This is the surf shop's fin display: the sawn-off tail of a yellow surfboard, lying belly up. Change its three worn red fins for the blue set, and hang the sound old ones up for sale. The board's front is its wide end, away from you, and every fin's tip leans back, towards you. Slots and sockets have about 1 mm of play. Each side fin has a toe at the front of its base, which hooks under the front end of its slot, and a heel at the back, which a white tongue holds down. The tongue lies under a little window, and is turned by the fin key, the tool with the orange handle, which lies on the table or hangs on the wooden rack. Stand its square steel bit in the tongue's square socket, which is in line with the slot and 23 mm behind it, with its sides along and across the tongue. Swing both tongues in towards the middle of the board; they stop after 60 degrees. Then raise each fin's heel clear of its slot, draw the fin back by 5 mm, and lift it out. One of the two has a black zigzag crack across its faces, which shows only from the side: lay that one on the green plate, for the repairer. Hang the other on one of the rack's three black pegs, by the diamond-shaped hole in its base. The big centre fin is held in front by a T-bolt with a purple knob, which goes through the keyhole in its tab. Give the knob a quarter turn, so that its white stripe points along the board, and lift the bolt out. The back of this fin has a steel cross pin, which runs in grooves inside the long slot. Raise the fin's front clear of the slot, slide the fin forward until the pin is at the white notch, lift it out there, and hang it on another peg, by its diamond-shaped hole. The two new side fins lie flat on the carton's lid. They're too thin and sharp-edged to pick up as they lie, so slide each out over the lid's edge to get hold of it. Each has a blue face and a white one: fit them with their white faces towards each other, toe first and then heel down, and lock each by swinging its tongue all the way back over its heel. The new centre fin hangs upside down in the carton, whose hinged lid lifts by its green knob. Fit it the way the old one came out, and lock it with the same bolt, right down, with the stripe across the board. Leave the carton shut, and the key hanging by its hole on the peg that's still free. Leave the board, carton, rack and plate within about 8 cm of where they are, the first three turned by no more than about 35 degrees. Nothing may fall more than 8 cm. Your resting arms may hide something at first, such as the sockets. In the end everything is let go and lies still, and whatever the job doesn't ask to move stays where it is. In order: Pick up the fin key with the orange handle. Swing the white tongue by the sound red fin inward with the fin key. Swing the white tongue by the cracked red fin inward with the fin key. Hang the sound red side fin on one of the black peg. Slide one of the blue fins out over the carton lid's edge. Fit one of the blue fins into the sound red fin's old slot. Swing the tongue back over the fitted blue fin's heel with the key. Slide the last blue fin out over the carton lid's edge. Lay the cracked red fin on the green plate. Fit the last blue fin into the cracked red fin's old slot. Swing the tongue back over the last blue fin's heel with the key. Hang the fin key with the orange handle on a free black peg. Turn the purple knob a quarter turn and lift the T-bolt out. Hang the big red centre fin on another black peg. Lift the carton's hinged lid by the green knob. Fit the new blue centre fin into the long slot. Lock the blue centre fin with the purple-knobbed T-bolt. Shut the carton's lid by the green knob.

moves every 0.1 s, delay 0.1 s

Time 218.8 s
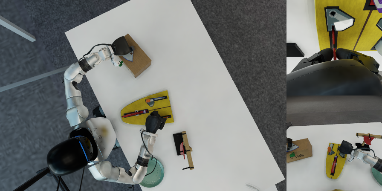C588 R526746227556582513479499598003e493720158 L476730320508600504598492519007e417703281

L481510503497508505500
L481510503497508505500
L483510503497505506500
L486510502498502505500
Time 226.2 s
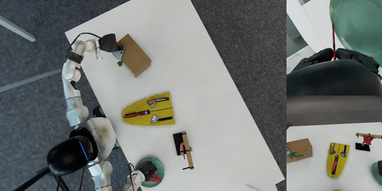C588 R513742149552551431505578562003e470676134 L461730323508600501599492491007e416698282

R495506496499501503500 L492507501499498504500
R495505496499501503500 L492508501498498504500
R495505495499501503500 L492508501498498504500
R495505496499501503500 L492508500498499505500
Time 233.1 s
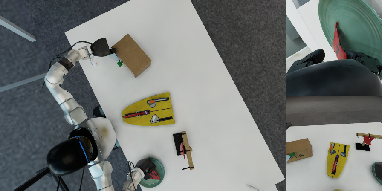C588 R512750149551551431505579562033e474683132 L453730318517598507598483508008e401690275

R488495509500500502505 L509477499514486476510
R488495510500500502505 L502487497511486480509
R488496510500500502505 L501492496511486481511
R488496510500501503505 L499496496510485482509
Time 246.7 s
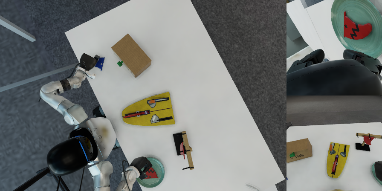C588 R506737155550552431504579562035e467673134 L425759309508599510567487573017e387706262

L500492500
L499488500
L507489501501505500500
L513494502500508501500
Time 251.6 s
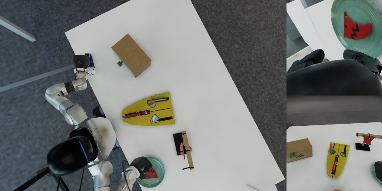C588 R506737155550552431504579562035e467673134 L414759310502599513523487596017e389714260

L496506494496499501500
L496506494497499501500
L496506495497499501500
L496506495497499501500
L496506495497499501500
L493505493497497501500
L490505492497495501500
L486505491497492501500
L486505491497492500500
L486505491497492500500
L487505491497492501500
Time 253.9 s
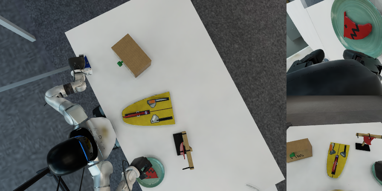C588 R506737155550552431504579562035e467673134 L407759308500599513508487599017e388715257

L497505495497499500500
L497505495497499500500
L497505495497499500500
L497505495497499501500
L497504495
L497504495497499500500
L501501498499500500500
L504497502500500500500
L504493501
L503489501
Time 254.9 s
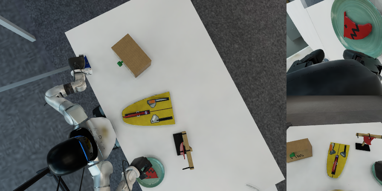C588 R506737155550552431504579562035e467673134 L407759307500599511506489599017e388715258

L502480502
L501472504
L500474499510502497500
L498480494518504494500
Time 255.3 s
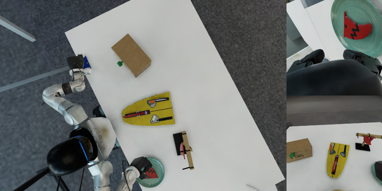C588 R506737155550552431504579562035e467673134 L407754306500600510507490599017e386712257

L496484492524505493507
L497481495527507493507
L498483495527507493510
L498484494526507493509
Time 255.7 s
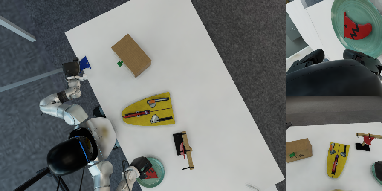C588 R506737155550552431504579562035e467673134 L403752302508595531507469595019e382714244

L498487493526507493511
L496490492526507494510
L496494491526507494512
L496496491525507494511
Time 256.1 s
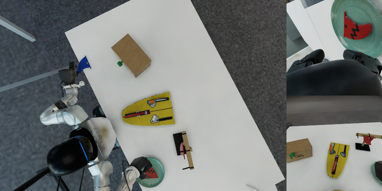C588 R506737155550552431504579562035e467673134 L401750298518582555507443582025e382716230

L495499489525507494509
L494502488524506493507
L494506486523506493506
L495508486523506493505
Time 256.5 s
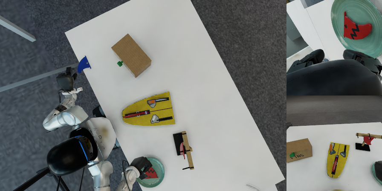C588 R506737155550552431504579562035e467673134 L398750294526561574506422562029e385719224

L496512488519505494505e515520500
L497515491514504496505e517522503
L497509494508503498505
L498508498504502501500
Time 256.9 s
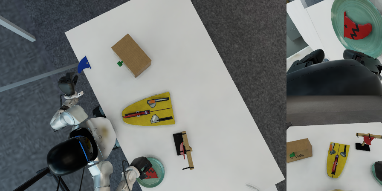C588 R506737155550552431504579562035e467673134 L397755291534543584502411545030e390726225

L500508499
L501510501e511511502
L500507500e511510500
L499506499
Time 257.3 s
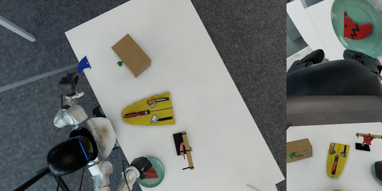C588 R506737155550552431504579562035e467673134 L397759291534541584502410543030e392729226

L499505500
L500507499
L501506499
L501503499e508506501
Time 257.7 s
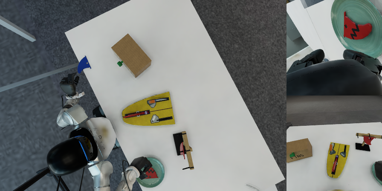C588 R506737155550552431504579562035e467673134 L397762291534542584503410544030e395731227

Le506505498
L500498500
L500497501
L501498500
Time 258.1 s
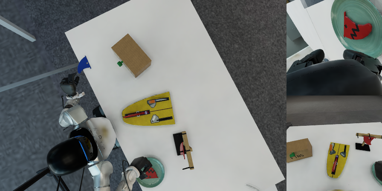C588 R506737155550552431504579562035e467673134 L397762291534542584503410543030e396732227

L502498500
L502498500
L502498500
L502498500
L502498500
L502498500
L502498500
L502498500
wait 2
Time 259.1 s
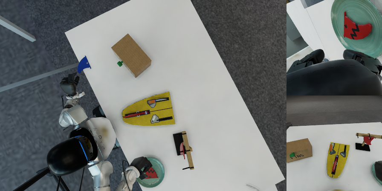C588 R506737155550552431504579562035e467673134 L397762291534541584503410543030e396732227

hold
hold
hold
L502500504
L504500508
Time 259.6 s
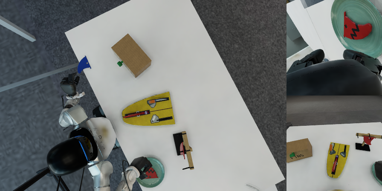C588 R506737155550552431504579562035e467673134 L397762291535541584503410543030e396732227

L505500512
L505499514
L505499514
L504499514e510507506
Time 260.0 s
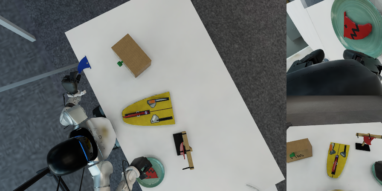C588 R506737155550552431504579562035e467673134 L399762295535541584504410543030e397733229

L501499510e510507503
L501499508
L501499508
L503500509
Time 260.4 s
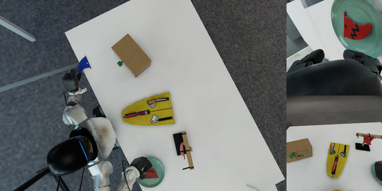C588 R506737155550552431504579562035e467673134 L400762298535541584503410543030e400735230

L503499509
L503499509
L503499509
L502499508
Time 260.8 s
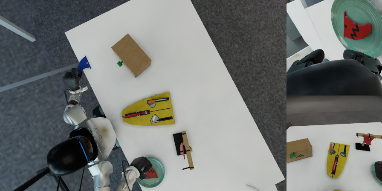C588 R506737155550552431504579562035e467673134 L402762300535541584503410543030e401736232

L501499505e506504503
L500499503e506503501
L500498502501501500468
L500498502501501500468
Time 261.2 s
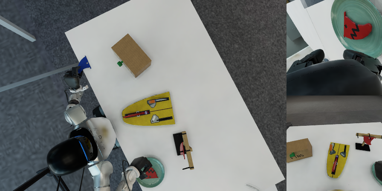C588 R506737155550552431504579562035e467673134 L402762301534541584503410543027e402736233

L501499502501500499479
L501498502
L501500502
hold
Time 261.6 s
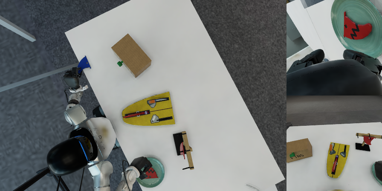C588 R506737155550552431504579562035e467673134 L402762301535540585503409542006e402736233

hold
hold
hold
hold
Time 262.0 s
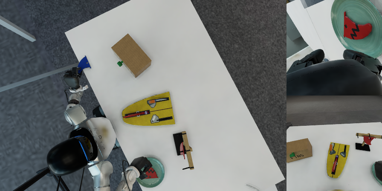C588 R506737155550552431504579562035e467673134 L402762302535540585503409542005e402737233

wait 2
L501495501
L501490502
L502485503
L502481503
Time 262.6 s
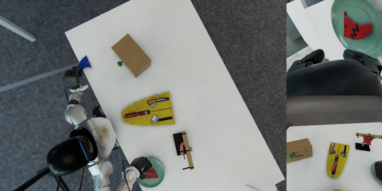C588 R506737155550552431504579562035e467673134 L403760302535542584504410543005e402736232

L503477504
L503475505
L501481504
L499489502
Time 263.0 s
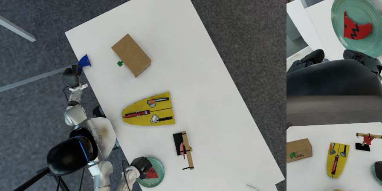C588 R506737155550552431504579562035e467673134 L404754304535542584504410544004e402736229

L498495500
L498496499
L498496499
L498497499
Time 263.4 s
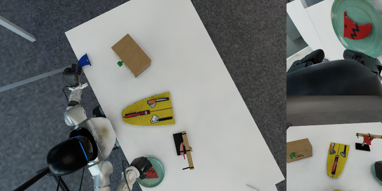C588 R506737155550552431504579562035e467673134 L404753304535542584504410543004e402736228

L498497499
L498497499
L498497499
L498497499
L498497499
L498497500
L498498500
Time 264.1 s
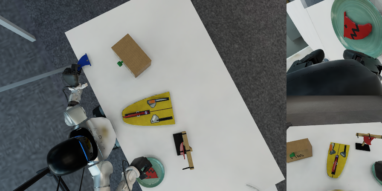C588 R506737155550552431504579562035e467673134 L404753304535541584503410543004e402736228

hold
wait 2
L504483502
L508467504
L519453510502503503500
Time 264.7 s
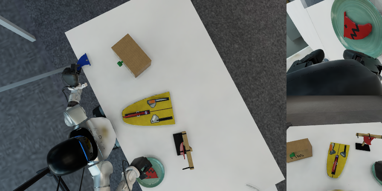C588 R506737155550552431504579562035e467673134 L404750304535541584503410543004e402736227

L528450515504506506500
L535450519505509509500
L539450520506510510500
L541450520506511510500
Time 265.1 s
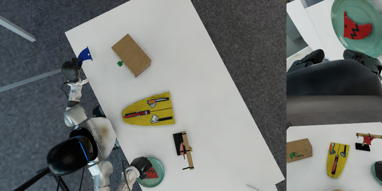C588 R506737155550552431504579562035e467673134 L413733310538540583511409539004e401736229

L541451519506511510500
L541451519506511510500
L540453519506510510500
L525470512504506507500
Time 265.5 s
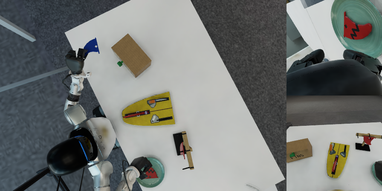C588 R506737155550552431504579562035e467673134 L427716317545539580527408529004e401736240

L511487505502502504500
L502499501
L502498500
L503498500
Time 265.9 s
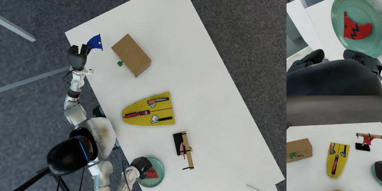C588 R506737155550552431504579562035e467673134 L432711319547540579532409527004e401735246

L503498500
L502498500
L502498500
L502497500
L502497500
L502497500
L502497500
L502497500
L502498500
L501498500
L501498500
L502498500
L504499500500501500500e502500502
L511501500499503499500e504501503
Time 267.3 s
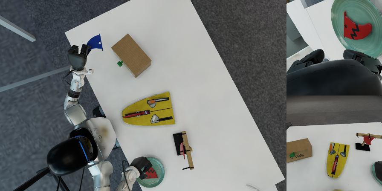C588 R506737155550552431504579562035e467673134 L432711319546540579532409527004e401735246

L522503499498506498500e508503505
L534506498496510497500e512504508
L545509495495514497500e515505510
L556509491494518497500e519505512
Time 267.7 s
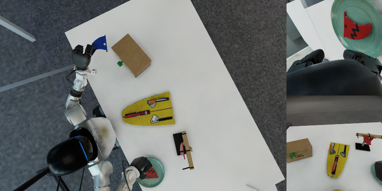C588 R506737155550552431504579562035e467673134 L439712319554541574531409528004e404736248

L567509486493521497500e523505513
L576506479493525497500e527504515
L582503470494528498500e530503515
L587499460496530500500e532501515
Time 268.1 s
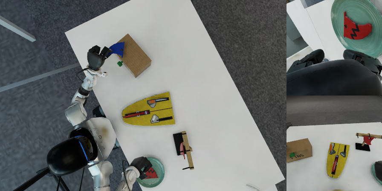C588 R506737155550552431504579562035e467673134 L462715314572543555533410527004e412737252

L589495450498533501500e535499516
L588491439500534503500e537496516
L584489429503536505500e538493515
L578487419507536506500e539490514
